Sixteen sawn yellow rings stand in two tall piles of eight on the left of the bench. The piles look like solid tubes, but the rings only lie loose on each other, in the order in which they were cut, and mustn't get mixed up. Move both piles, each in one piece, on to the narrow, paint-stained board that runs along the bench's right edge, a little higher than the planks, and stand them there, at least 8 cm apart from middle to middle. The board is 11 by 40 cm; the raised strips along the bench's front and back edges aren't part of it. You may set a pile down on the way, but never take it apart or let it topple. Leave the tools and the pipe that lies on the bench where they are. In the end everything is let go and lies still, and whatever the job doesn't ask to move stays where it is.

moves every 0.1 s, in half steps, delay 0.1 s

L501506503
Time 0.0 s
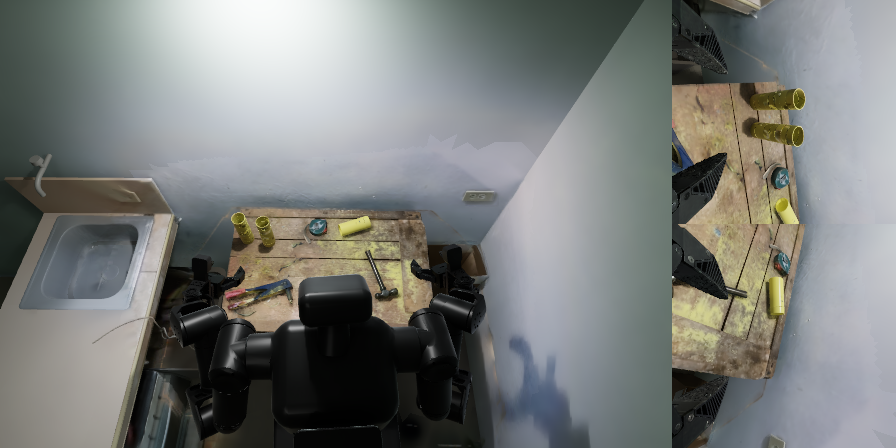C560 R573801390473559576595503531095e569789272 L406803383516560579598499481095e421789264

L505514504
L517546516503496499500
L527574528505492498500
L548610544504488495477e559504481
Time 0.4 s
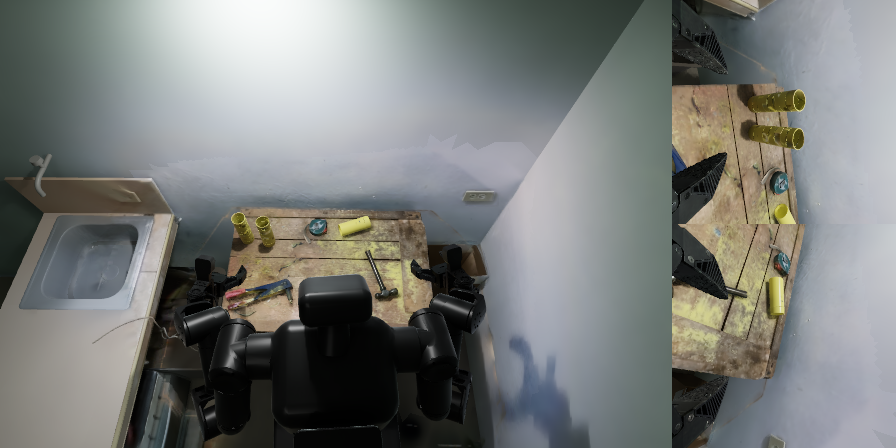C560 R573801390473559576595503531095e569789272 L407807386513558581599501483095e425790263

L559628558506486496477e552504491
L574630564506484496478
L580624570509482495487
L578590571511486496500e514512533
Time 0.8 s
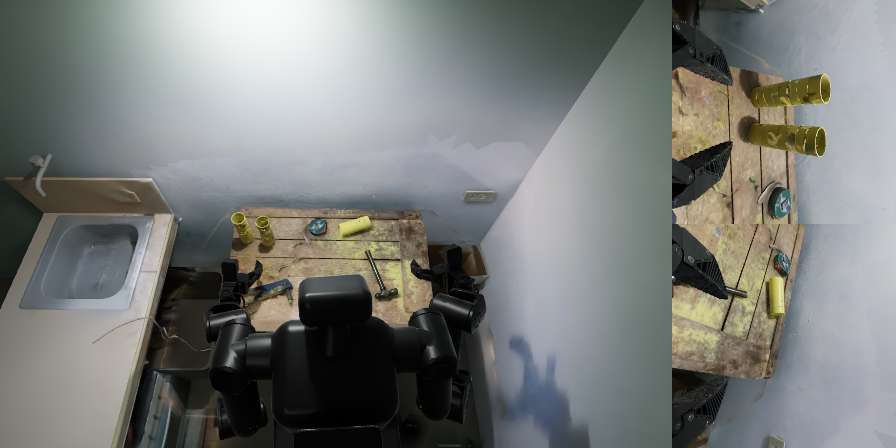C560 R573801390473559576595503531095e569789272 L417830398503552585600501496072e436791263

L568572559505488498500
L546538545504492500500
L538518533505496498500e489506524
L516504518e471502511
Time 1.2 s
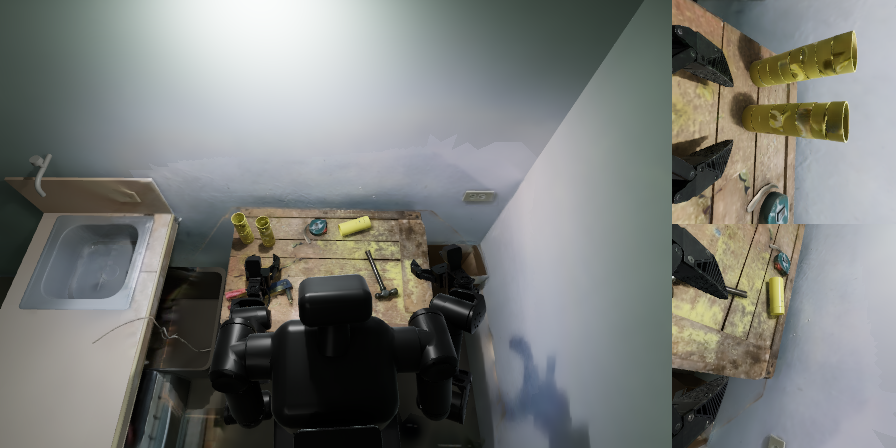C560 R573801390473559576595503531095e569789272 L427842409496548588600500505070e439793268

L508504506
hold
Le488500501
Le488500501
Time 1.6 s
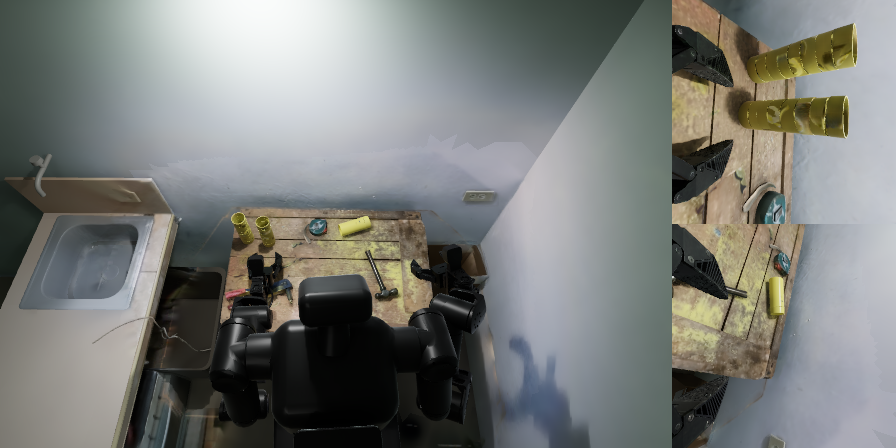C560 R573801390473559576595503531095e569789272 L429842410495547588600500505070e436793269

hold
hold
hold
hold
hold
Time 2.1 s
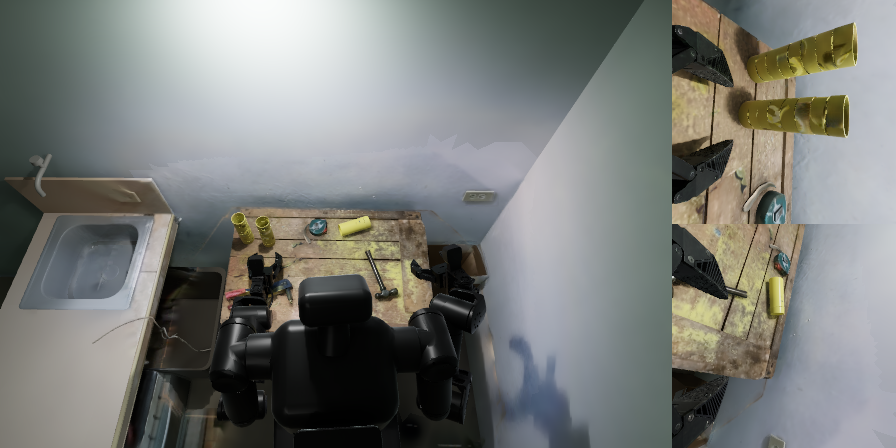C560 R573801390473559576595503531095e569789272 L429843410496547588600500505070e435793269

hold
hold
L501502507
L500506513
L500514538500500500495e469506539
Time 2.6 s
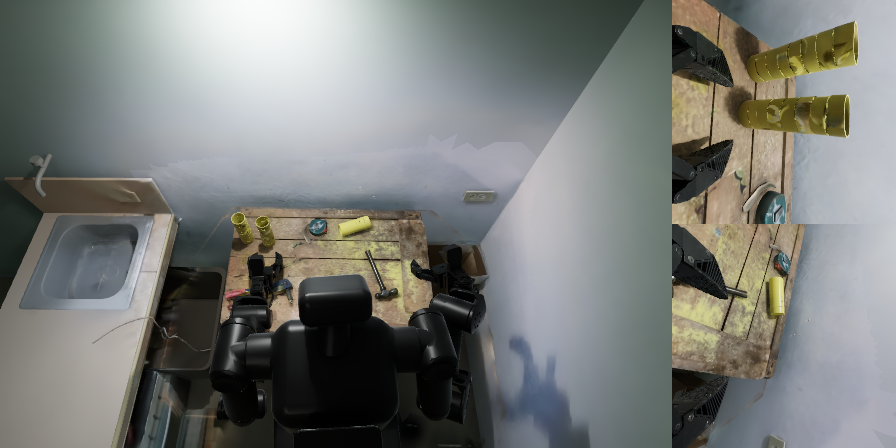C560 R573801390473559576595503531095e569789272 L429843411496547588600500505070e434794271

L500522557500500500495e461508561
L500524568499502502494
L501522564
L500514548500500500490e474500552
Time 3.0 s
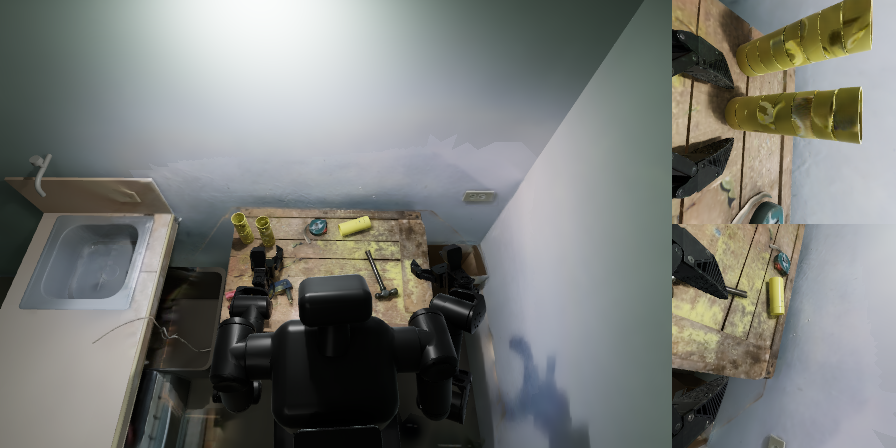C560 R573801390473559576595503531095e569789272 L429848421495548588600500505065e429795280

L500510533500500500490e466496537
L499506517501502503491
L501502507502500501495
L500502500500500500490e481496502
